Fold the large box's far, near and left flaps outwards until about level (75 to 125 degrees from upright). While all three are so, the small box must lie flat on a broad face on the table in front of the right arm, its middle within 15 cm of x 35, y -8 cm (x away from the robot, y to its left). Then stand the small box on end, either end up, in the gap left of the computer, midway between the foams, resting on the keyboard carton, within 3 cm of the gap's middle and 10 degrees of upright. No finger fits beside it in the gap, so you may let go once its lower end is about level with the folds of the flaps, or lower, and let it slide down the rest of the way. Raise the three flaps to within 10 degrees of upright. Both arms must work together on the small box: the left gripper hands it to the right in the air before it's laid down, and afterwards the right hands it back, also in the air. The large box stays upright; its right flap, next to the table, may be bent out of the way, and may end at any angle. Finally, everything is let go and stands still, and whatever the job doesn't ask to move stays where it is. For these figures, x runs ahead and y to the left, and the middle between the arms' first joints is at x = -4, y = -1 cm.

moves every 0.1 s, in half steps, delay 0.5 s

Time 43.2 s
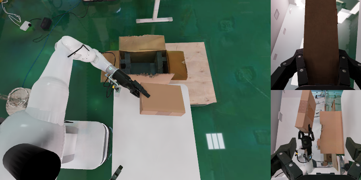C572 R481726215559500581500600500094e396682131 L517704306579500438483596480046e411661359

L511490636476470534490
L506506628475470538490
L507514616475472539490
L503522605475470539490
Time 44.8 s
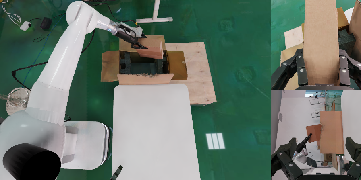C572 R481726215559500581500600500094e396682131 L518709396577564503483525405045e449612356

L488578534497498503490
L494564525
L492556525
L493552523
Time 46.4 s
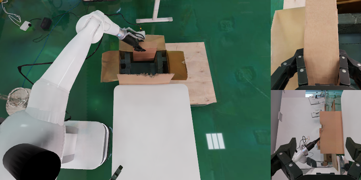C572 R481726215559500581500600500094e396682131 L515742413563576512503514401045e449632359

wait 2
L500518500
L500536500
L494548499
L490552498
L490554498
L491554496
L491534494498502502526
L491516494498502502526
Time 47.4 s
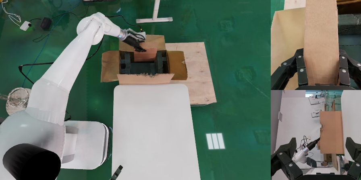C572 R481726215559500581500600500094e396682131 L517746414564575513503514401045e449636359

L493508492500502502522
L492508488498500502507
L494508490
L494508490
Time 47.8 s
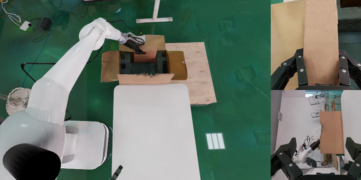C572 R481726215559500581500600500094e396682131 L517754414564576513504514401046e447645359

L496506491
L497504493
L499502496
hold
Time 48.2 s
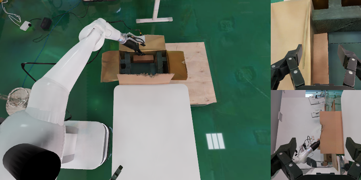C572 R481726215559500581500600500094e396682131 L516755415564575514504514401070e447646359

hold
hold
hold
L489480502494490507489
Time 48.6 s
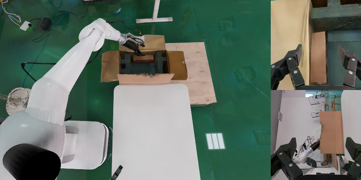C572 R481726215559500581500600500094e396682131 L516756414564576513504514401070e447646359

L481460504487480513489
L469434511482468515472
L452428514482462516478
L423442524487462511467
L399462529492466508478
L377490536497466503474
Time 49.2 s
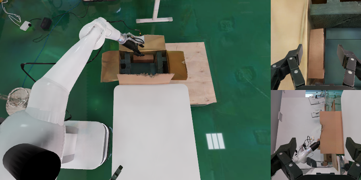C572 R481726215559500581500600500094e396682131 L513754413560579513508510401065e449641358

L380502541503472497484e436470521
L383526556512474490482e409496533
L391546564520478486490
L406564573525478481500
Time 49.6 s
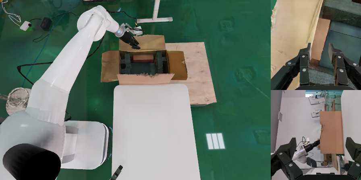C572 R481726215559500581500600500094e396682131 L500742417548586517533501406030e452623357

L417574580530482478500
L422586573528484477500
L426592567527486481500
L447604537515490489500
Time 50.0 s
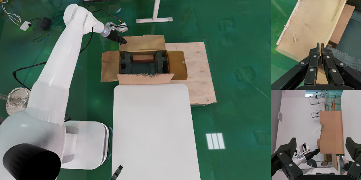C572 R481726215559500581500600500094e396682131 L477744427546583531548506412001e439621361

L470614508501494496500
L515582497
L551554493
L555494500499504494500
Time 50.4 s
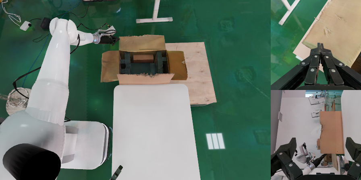C572 R481726215559500581500600500094e396682131 L462758443554566552556518419000e415642364

L541456499500508490500
L519426496501512488500
L514406491498516483500
L513402478498518483500
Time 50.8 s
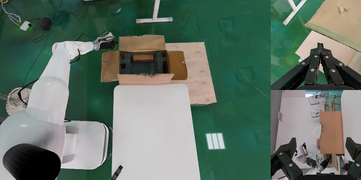C572 R481726215559500581500600500094e396682131 L460775447554563556560519422000e406667356

L510408463499520485500
L509420453495518485500
L508434446495518485500
L506450444494516488500
